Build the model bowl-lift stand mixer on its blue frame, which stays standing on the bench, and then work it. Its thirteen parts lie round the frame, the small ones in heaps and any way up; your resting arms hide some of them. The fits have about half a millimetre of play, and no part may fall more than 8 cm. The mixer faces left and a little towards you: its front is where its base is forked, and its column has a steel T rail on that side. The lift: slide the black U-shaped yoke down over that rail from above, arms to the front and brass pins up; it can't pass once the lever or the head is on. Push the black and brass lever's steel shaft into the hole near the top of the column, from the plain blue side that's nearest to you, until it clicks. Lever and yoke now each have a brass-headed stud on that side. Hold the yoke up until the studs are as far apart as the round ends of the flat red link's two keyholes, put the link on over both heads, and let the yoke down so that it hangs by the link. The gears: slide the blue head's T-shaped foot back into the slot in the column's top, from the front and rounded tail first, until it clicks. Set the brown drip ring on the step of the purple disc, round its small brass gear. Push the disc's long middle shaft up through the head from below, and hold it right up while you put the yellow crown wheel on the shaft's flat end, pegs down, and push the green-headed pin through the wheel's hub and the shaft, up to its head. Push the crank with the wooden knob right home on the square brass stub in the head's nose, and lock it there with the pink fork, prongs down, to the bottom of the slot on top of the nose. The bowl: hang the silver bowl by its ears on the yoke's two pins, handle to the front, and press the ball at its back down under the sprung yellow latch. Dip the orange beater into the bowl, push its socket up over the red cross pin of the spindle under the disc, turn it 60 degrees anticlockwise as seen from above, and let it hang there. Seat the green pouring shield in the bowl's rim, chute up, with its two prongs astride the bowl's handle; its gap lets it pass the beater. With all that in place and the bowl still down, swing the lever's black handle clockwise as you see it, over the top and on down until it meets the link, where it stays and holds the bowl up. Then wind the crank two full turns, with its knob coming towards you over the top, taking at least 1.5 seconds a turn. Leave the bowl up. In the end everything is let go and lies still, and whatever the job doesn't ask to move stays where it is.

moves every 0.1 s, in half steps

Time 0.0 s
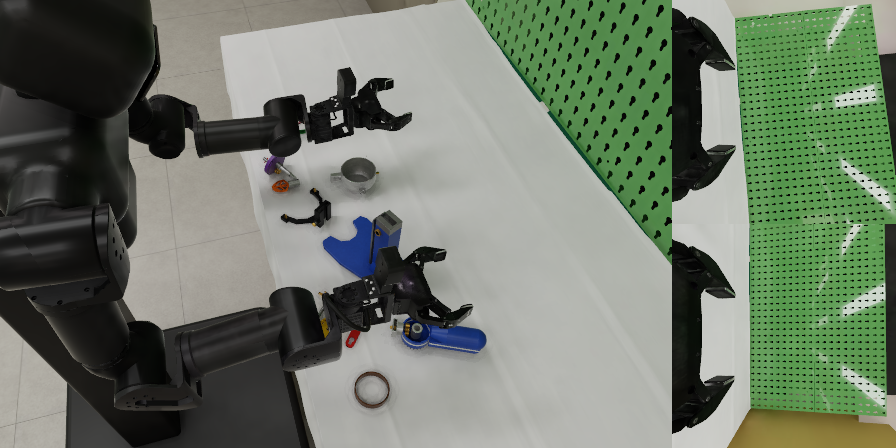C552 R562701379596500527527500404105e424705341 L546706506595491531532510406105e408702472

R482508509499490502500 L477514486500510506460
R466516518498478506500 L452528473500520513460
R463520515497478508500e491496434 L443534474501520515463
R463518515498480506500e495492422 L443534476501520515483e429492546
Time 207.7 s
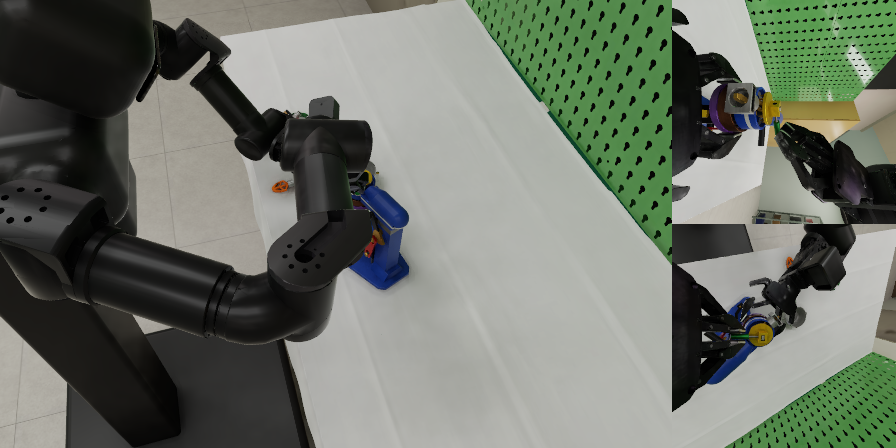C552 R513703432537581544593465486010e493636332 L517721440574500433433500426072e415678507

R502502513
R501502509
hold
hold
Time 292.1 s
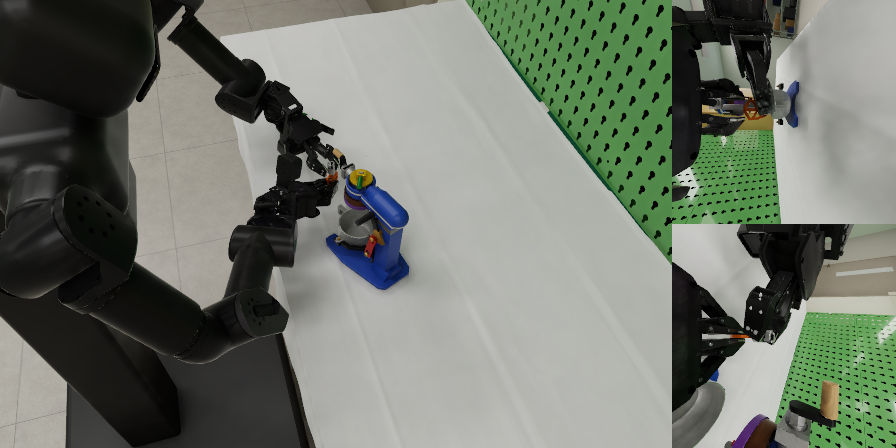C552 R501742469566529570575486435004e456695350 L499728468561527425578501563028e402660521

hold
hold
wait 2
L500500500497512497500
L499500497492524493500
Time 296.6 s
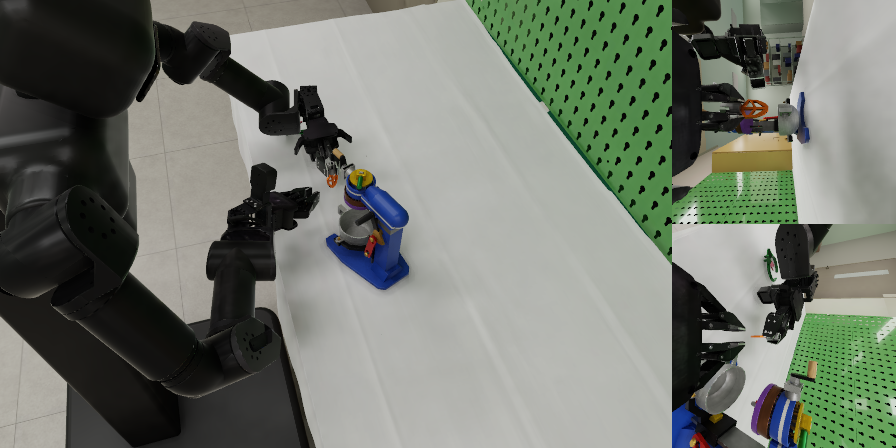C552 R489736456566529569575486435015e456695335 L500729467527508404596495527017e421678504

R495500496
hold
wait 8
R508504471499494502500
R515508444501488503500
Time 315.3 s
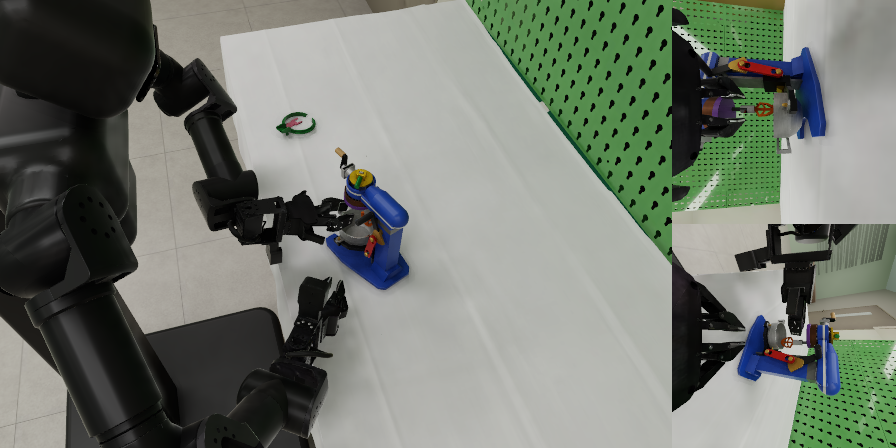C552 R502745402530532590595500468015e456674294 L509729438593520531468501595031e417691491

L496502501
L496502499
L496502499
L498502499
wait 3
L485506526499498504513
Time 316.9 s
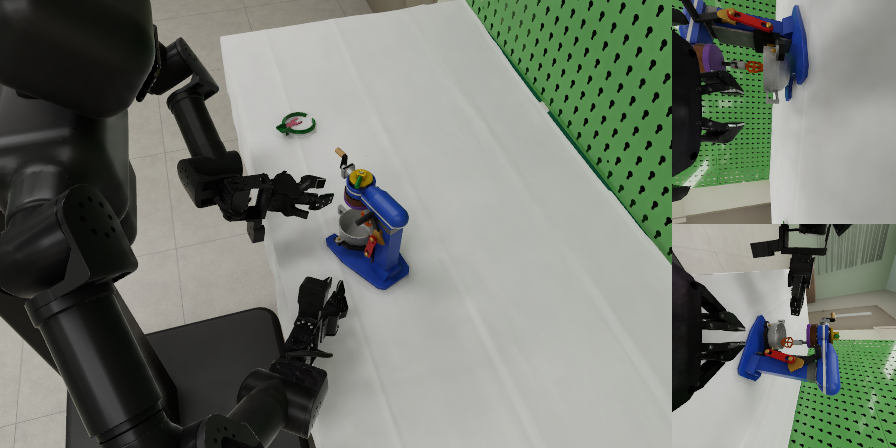C552 R502745402530532590595500468015e456674294 L497734458587530539459503591043e406685503

L472510552496492505500
L465514564497492508500
L477508541498496506500
L477506541497494503500
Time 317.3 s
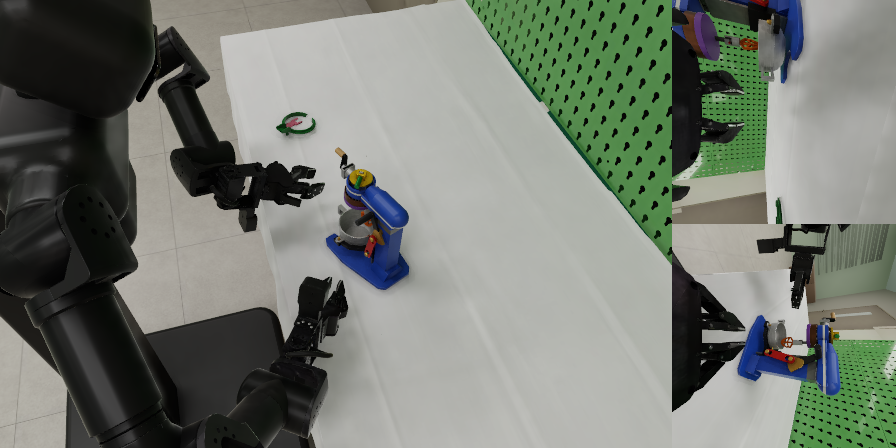C552 R502745402530532590595500468015e456674294 L491736468584534542454503589043e400681508

L472508552494492504500
L463514565496492507500
L477508541499494504500e471486516
L477508541498494506500e472486514
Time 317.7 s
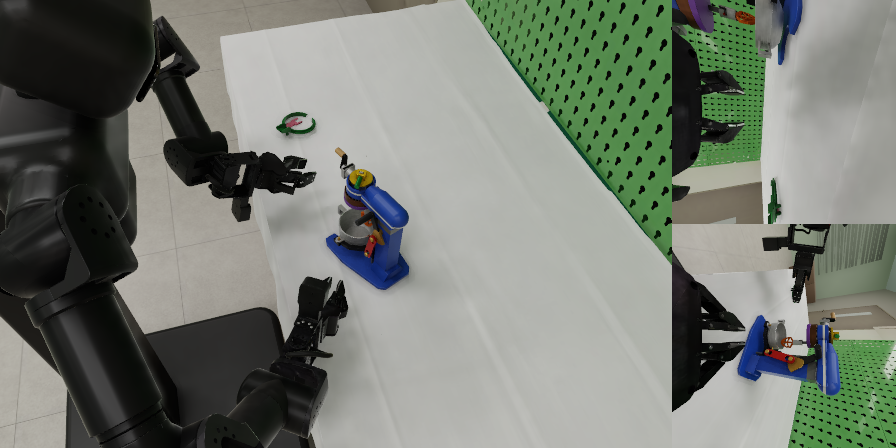C552 R502745402530532590595500468015e456674294 L486738478580538545450503586043e395677512

L470512551496492507500
L463512565496490507500
L477508541497496503500
L477506541499496504500
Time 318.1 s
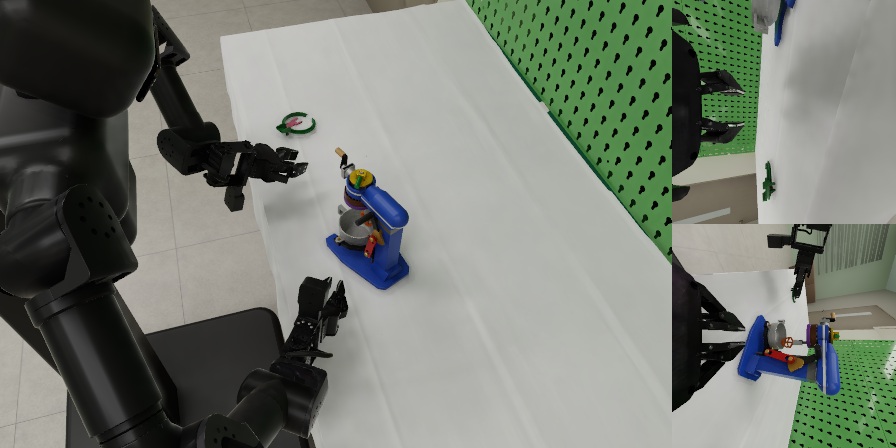C552 R502745402530532590595500468015e456674294 L480741488577543548446504584043e390673516

L471510553496492505500
L465512564496490507500
L477508541499494504500
L477506541499496504500
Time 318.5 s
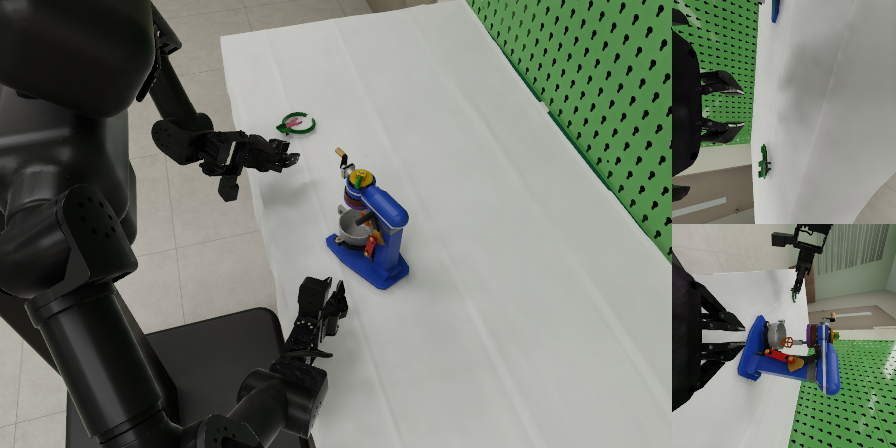C552 R502745402530532590595500468015e456674294 L474743498572547551441503581043e387668518

L471510553496494505500
L464512568497490508500
L477508543499494504500
L477506543499494504500
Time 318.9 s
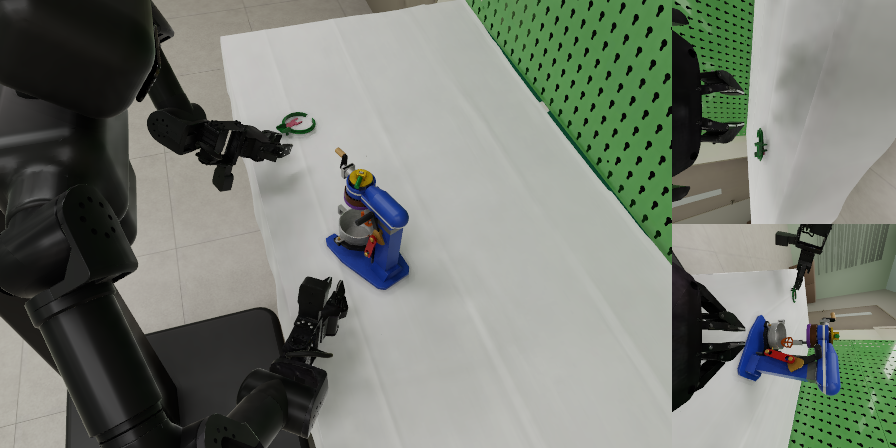C552 R502745402530532590595500468015e456674294 L469745508568551553437503578043e384663521

L471512553496492505500
L467512560498492506500
L477508543499494504500
L479506535499496504500
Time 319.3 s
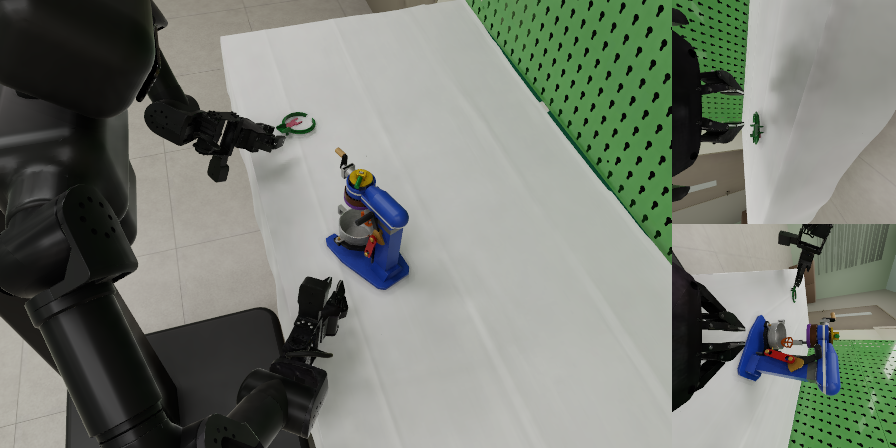C552 R502745402530532590595500468015e456674294 L463747517564554555433503575043e381658522

L482506534499496504500
L482506534499496504500
L486504527
L488502523499496502500
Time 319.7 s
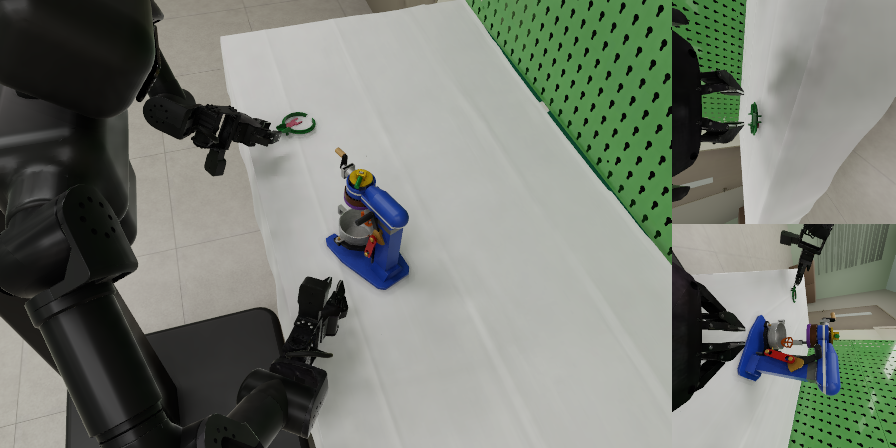C552 R502745402530532590595500468015e456674294 L460748523561557555432502573043e380655523

L490504518
L495502515
L492502516499498502500
L492502516
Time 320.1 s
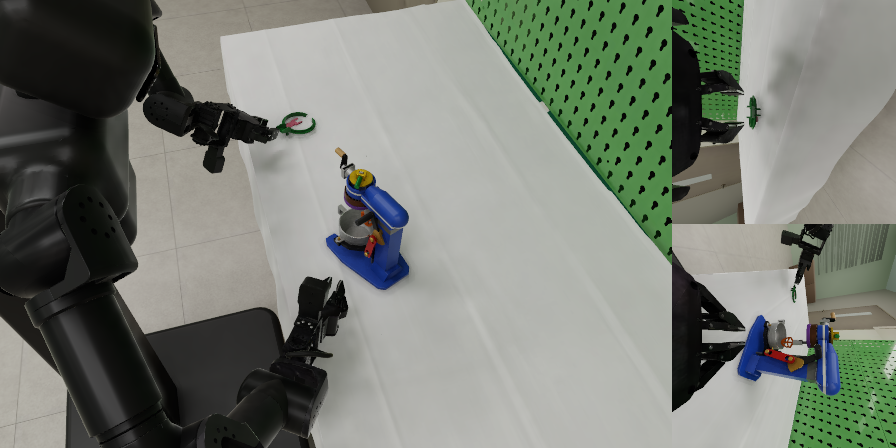C552 R502745402530532590595500468015e456674294 L458749526559558556430502572043e380654523

L494502513
L497502509
L498502506
hold
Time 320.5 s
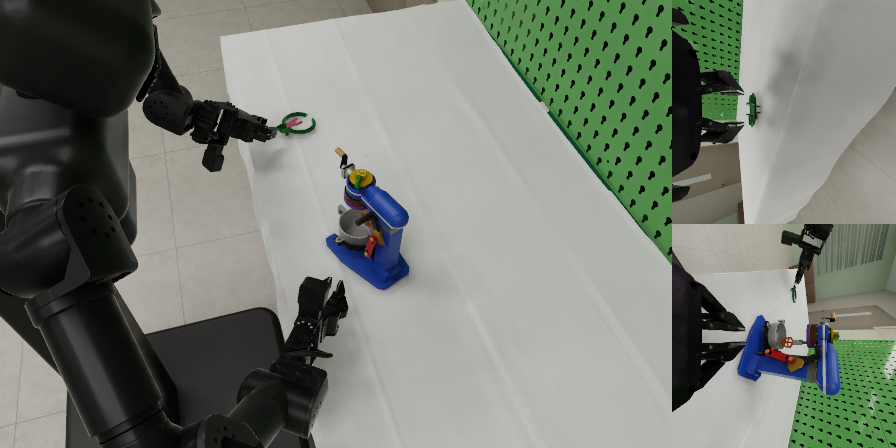C552 R502745402530532590595500468015e456674294 L458749527559558556430502572043e380654523

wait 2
L518516517501498503500
L534532531
L542526531
L535520529
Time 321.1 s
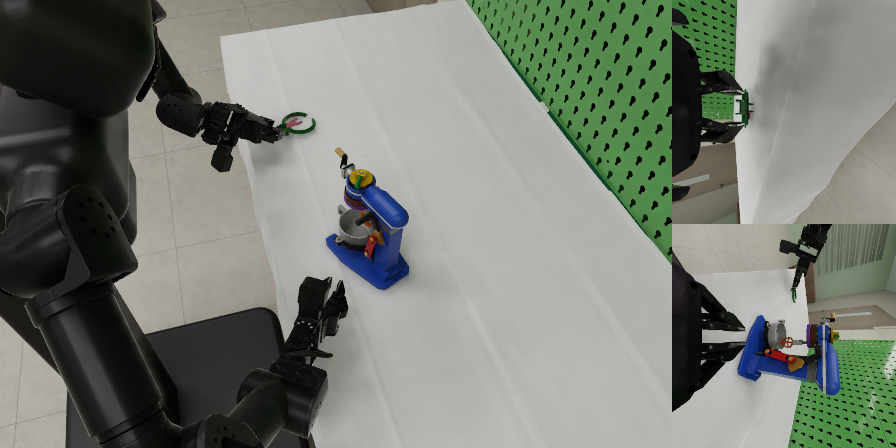C552 R502745402530532590595500468015e456674294 L462755532558559557430500571043e382658523

L526516522
L522512516
L514504507500498500471
L509498503500498500471
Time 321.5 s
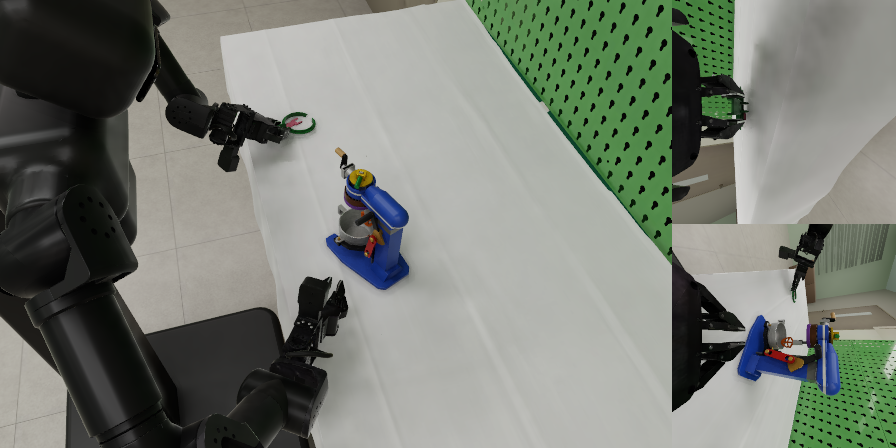C552 R502745402530532590595500468015e456674294 L465757535557559557429500571030e383660522

L506496502501500498480
L504498499501500498489
L504500499500500500489
L503500499500500500489
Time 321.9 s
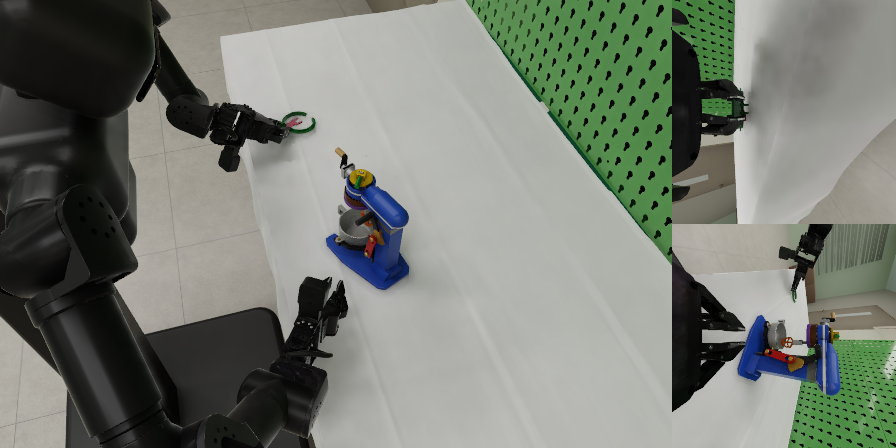C552 R502745402530532590595500468015e456674294 L465757535557559557429500571026e383660522

L502484501
L502472501
L504454501
L504440501
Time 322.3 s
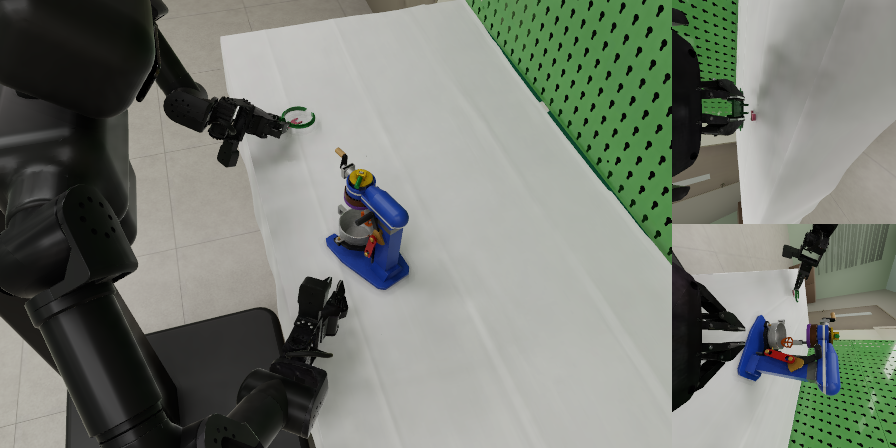C552 R502745402530532590595500468015e456674294 L465751535557558557429500571026e382656523

L503460503
L501484503
hold
hold
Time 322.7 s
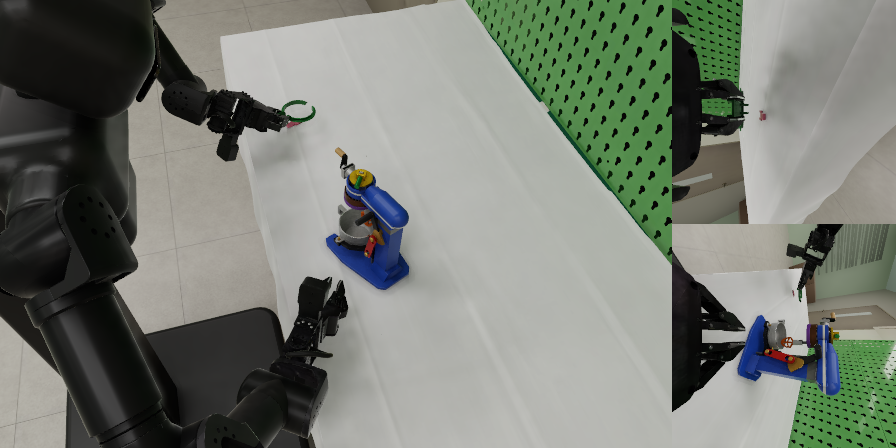C552 R502745402530532590595500468015e456674294 L466747535558558557429500571026e381652524

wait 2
L513494475498516499490
L526490454499532497490
L529486447501538498490
L528486448501538498490
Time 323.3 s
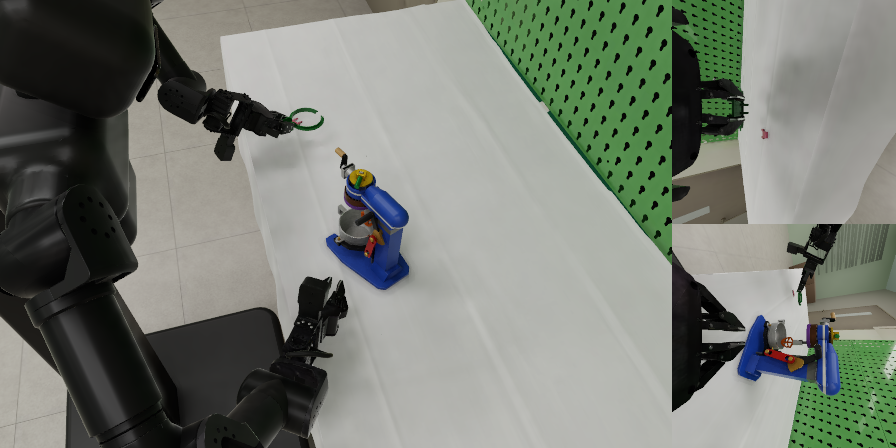C552 R502745402530532590595500468015e456674294 L471745526570558543447501585026e381650525

L528484448499538497490
L528484448501538498490
L530484449501538498490
L533482448499536497490
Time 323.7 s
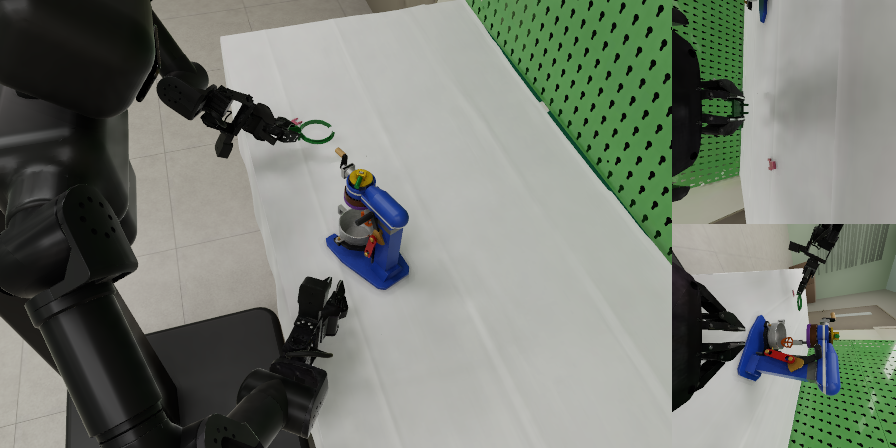C552 R502745402530532590595500468015e456674294 L476743514579557521473502596026e380647525

L532482450499536496490
L533482448499538496490
L531484452501538498490
L533482454501536496490
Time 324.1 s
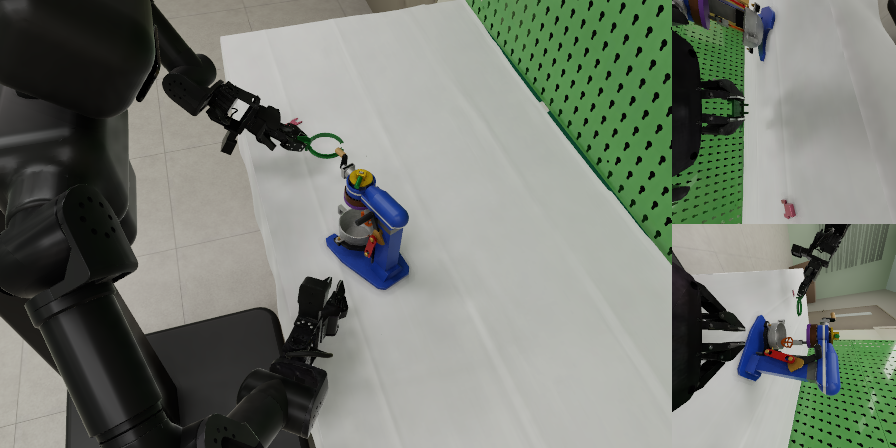C552 R502745402530532590595500468015e456674294 L481741503583556499498503600026e381647526

L533480452501536496490
L532482450501538496490
L536480451499538496490
L534484450499536496490
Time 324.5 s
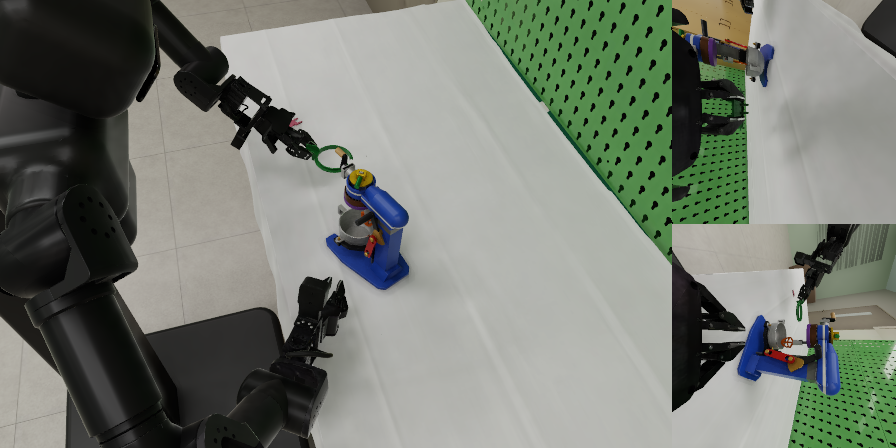C552 R502745402530532590595500468015e456674294 L488737491580554473530503595026e384648526

L537482449499536496490
L535482448499538497490
L536480451501538496490
L536480451502536494490
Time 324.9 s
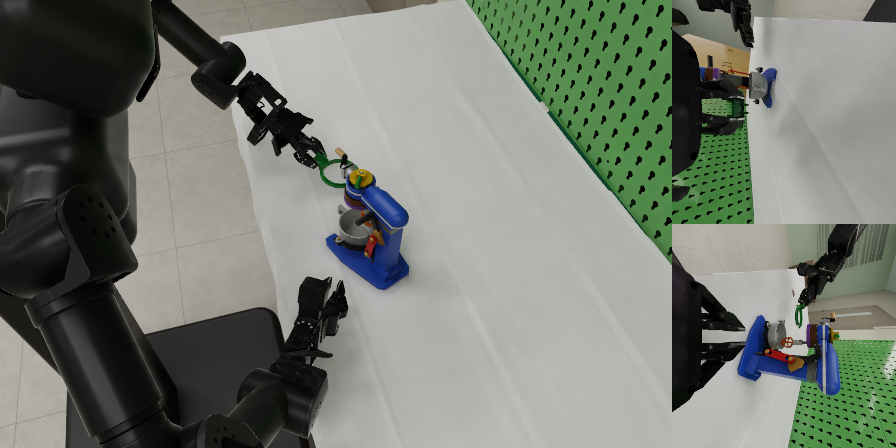C552 R502745402530532590595500468015e456674294 L493734480569553452556503583026e388651525

L525486470499520496490
L524488474499518497490
L519492469500524500490
L526488469499522496490
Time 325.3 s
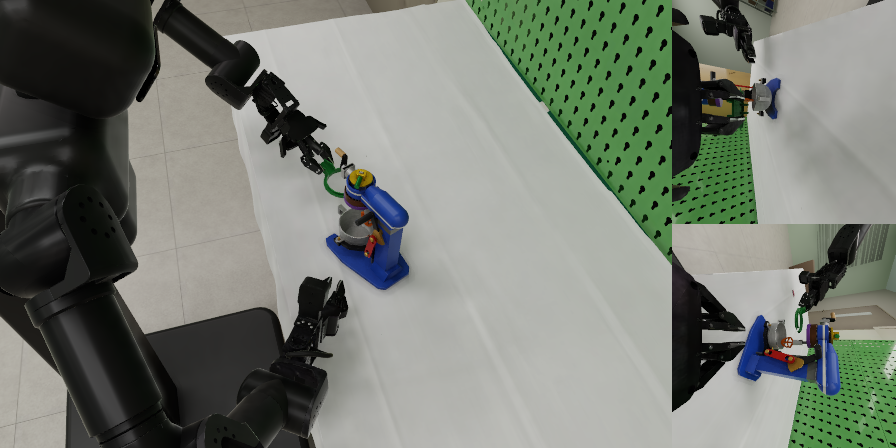C552 R502745402530532590595500468015e456674294 L497733473561552441569502573026e393655524

L516492484499512496490
L513494487501510498490
L512494485500512500490
L514492484500512500490
